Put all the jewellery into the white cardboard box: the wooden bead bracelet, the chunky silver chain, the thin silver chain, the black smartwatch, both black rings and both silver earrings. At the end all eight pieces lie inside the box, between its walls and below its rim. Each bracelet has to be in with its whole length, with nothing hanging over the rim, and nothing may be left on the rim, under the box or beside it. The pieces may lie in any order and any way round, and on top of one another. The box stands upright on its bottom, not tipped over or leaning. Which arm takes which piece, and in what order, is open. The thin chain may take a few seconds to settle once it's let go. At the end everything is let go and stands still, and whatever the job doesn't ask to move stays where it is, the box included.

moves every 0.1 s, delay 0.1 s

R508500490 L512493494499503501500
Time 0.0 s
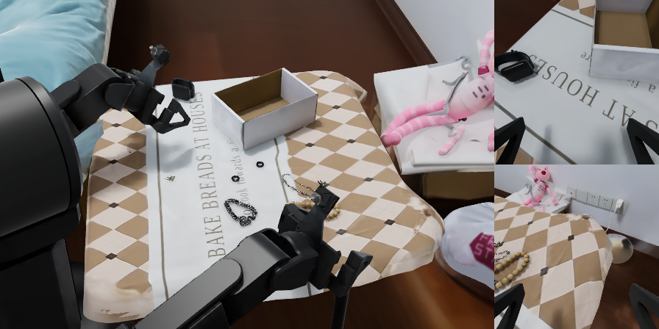C540 R539675411572538557562499422100e452671327 L466677502559565548563502422099e374672441

R515501482 L524485489498505502500
R523502472 L545470483499509501500
R524502469 L557461478499511501500
R514505481 L561460474498512502500
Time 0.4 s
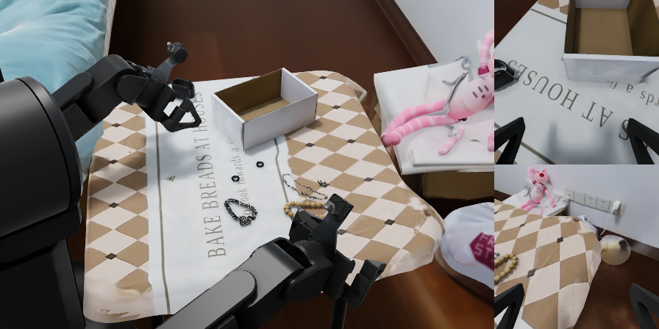C540 R545674404572538558563500422100e455670323 L478671494558571538554502416099e386671446

R506506492 L560463475498511503500
R500506499 L559468475498511504500
R499505499 L559469474497512504500e557479524
R499505499 L559469473497512504500e556473526
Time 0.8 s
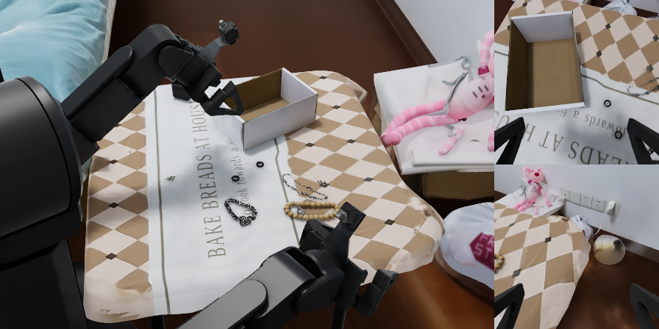C540 R547674402573538557562499422100e456669321 L500657483559577526540500408099e409665453

R499505499 L558469474498512505500
R500504499 L552473468497511505500
R500502499 L546477463497511505500e535443566
L520489471503506512500e525408598
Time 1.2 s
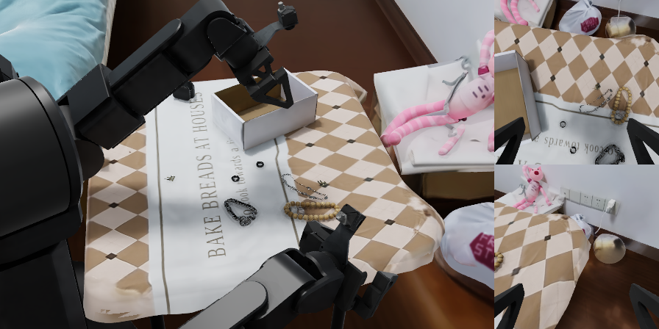C540 R547675402572538557562499422100e456669321 L521644464559581507522492403099e427648468

L500500484505499517500
L479510483506498521495e526402554
L468516471500499522495
L460521471501501522500
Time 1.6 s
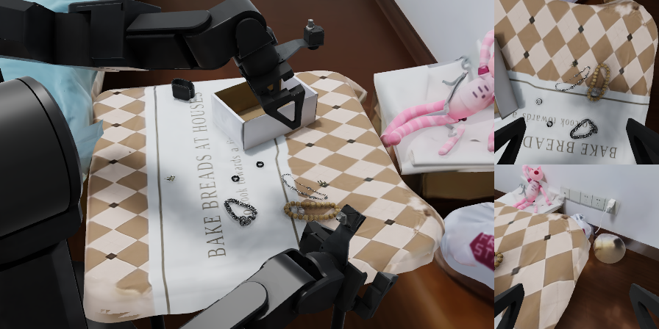C540 R547675401572539557562499422100e456669321 L516648454535593506528495404096e437619490

L456528472496499523500e516463501
L467536482498499517500
L482537488499500510500
L491551493498499508500
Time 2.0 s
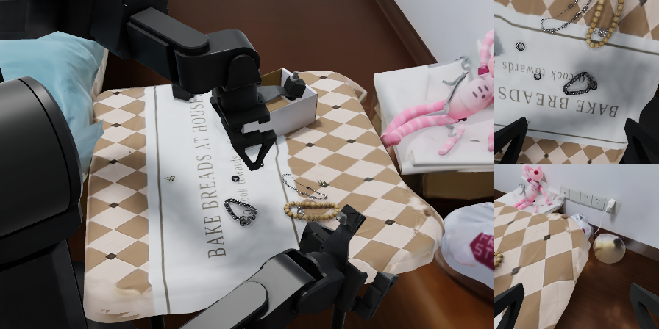C540 R547675401572539557562499422100e456669321 L500662444506600501530499405095e443609491

L497564497498499507500e501528486
L500556501499497505500e502520488
L502540507502498502500
L504520503
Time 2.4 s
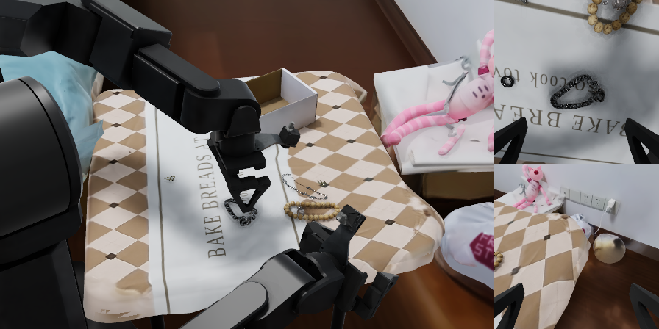C540 R547675401572539557562499422100e456669321 L498681443499600499530499405095e442617487

L502508500
L505499500
L505498500
L505499500
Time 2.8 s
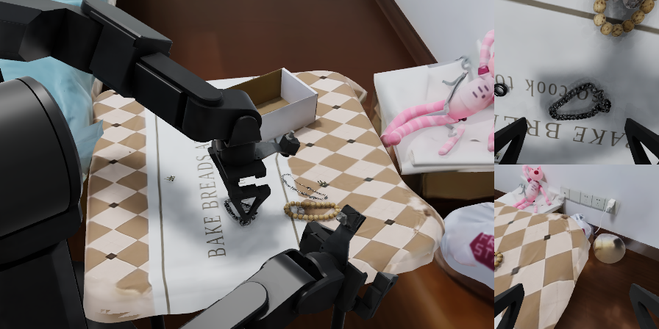C540 R547675401572539557562499422100e456669321 L498685444498600499530500405095e442619487

L503499501
L502499501
L502499501
hold
hold
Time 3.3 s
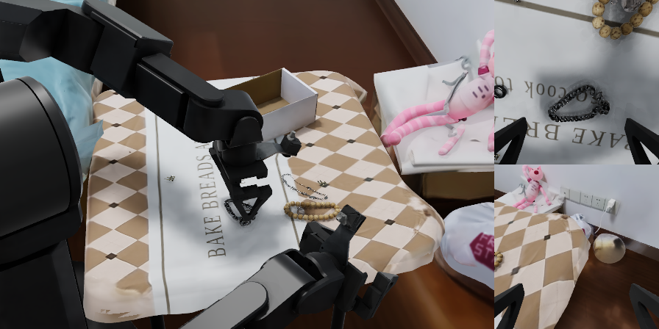C540 R547675401572539557562499422100e456669321 L498685443498600499531500405095e442619486

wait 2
L499505499
L498511497501499499500
L497516497501499501500
L494519494499500504500e504502494
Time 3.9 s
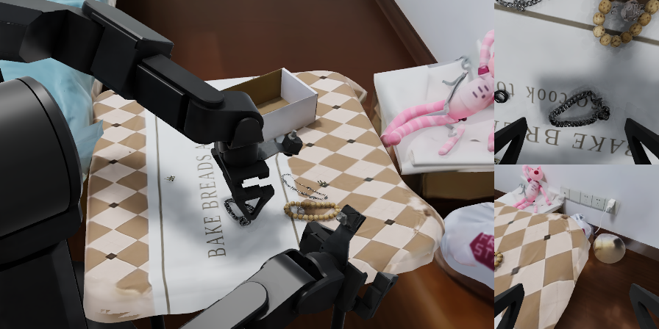C540 R547675401572539557562499422100e456669321 L499687443500600500531500405095e443620485

L495517497499500504500e505498496
L496509501
L500504503
L499505501
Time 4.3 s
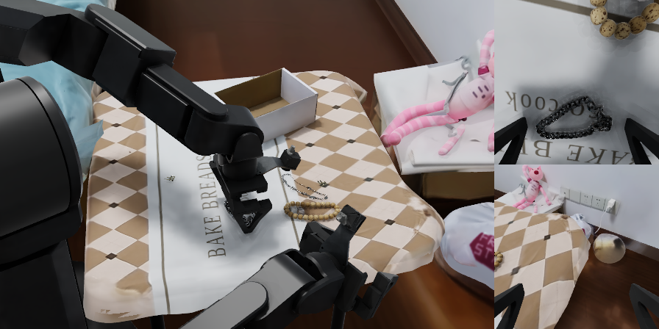C540 R547675401572539557562499422100e456669321 L498691442497600499531500405095e444621484

L498507501
L497508501
L496510501e502499499
L494512501e501500499
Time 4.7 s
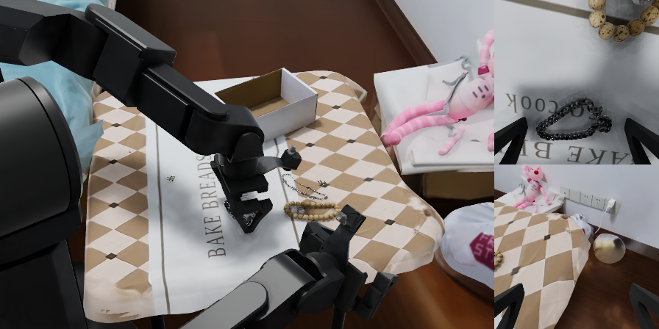C540 R547675401572539557562499422100e456669321 L498691442498600499531500405094e444621484

L493513501
L492513500
L492513500501500502460
L492513500501500502460
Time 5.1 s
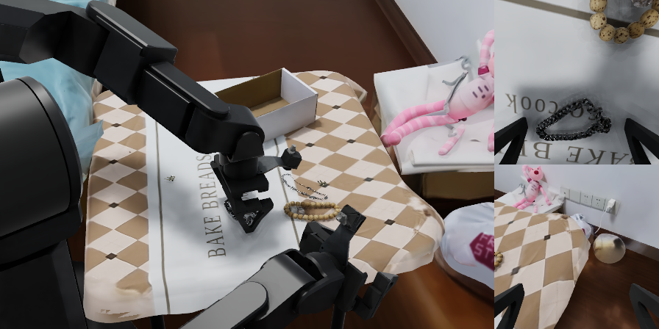C540 R547675401572539557562499422100e456669321 L499691442498600499532500405087e444619484

L491513499500500502460
L490512497500500502460
L489512497500500503460
L489512497499501503472
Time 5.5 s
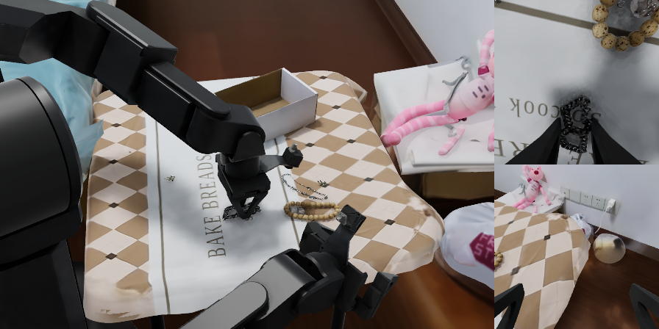C540 R547675401572539557562499422100e456669321 L500691443500600500532500405025e444619484

L489509497499501503480
L488508498500500503481
L488508498500500503481
L489508498
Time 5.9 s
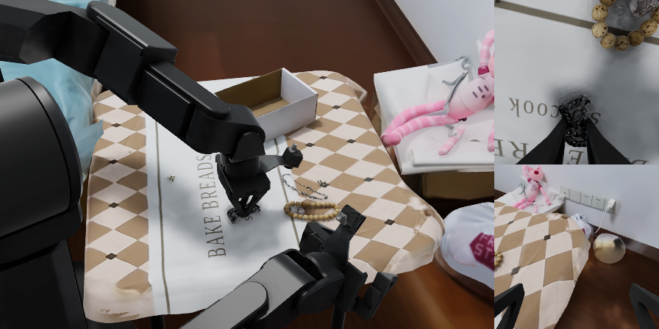C540 R547675401572539557562499422100e456669321 L500691443500600500532500405019e444620484

L489508498
L489508498
L490508497499501503490
L490508497499501503490
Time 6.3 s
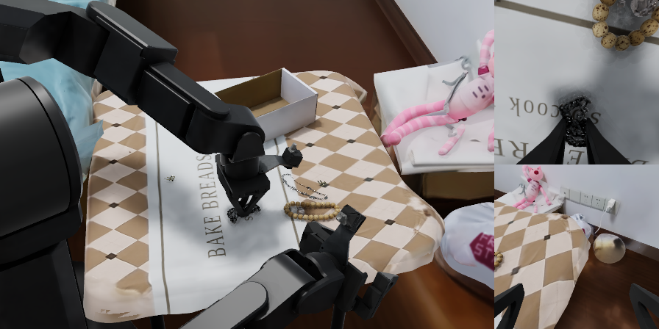C540 R547675401572539557562499422100e456669321 L499691443500600500532500405019e444619484

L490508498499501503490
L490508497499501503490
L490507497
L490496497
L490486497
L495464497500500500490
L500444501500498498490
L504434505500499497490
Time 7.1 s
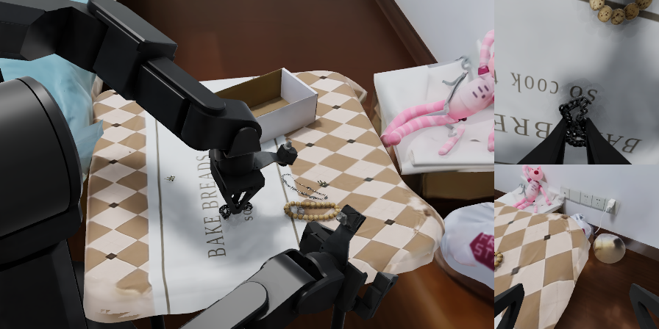C540 R547675401572539557562499422100e456669321 L496685441495600500534502406019e446615485

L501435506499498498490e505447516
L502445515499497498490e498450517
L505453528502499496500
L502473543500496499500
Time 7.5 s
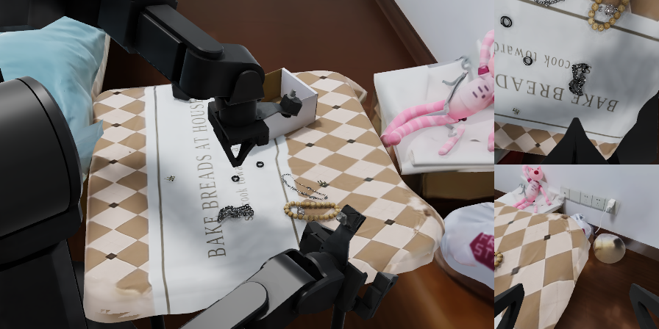C540 R547675401572539557562499422100e456669321 L498662444497600500537501407000e447598490

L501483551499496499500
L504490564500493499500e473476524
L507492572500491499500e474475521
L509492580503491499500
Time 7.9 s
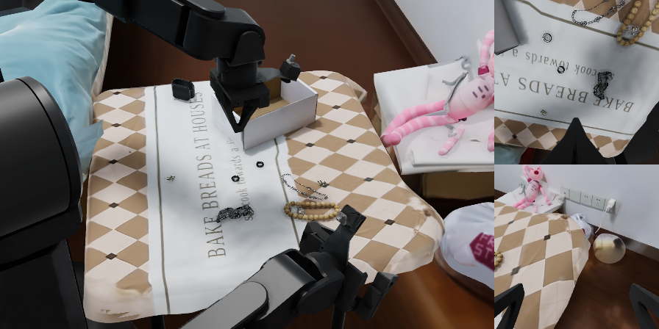C540 R547675401572539557562499422100e456669321 L499657461498600498538499407000e440590498

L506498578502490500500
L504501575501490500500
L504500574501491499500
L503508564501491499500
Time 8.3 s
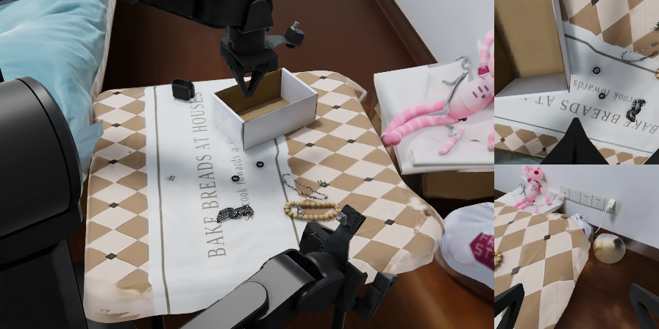C540 R547675401572539557562499422100e456669321 L504658489499600499544499410000e434587503

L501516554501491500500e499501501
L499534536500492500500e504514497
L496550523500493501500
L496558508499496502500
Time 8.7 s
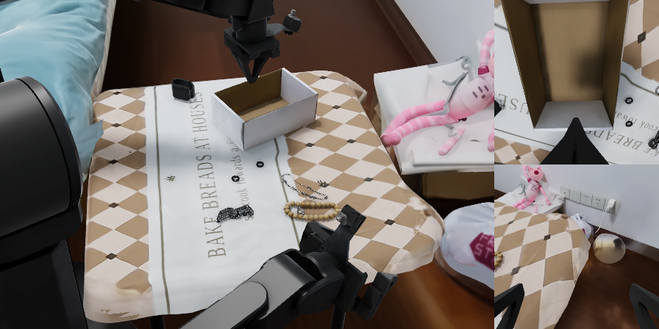C540 R547675401572539557562499422100e456669321 L505666505501600500551500414000e433589503

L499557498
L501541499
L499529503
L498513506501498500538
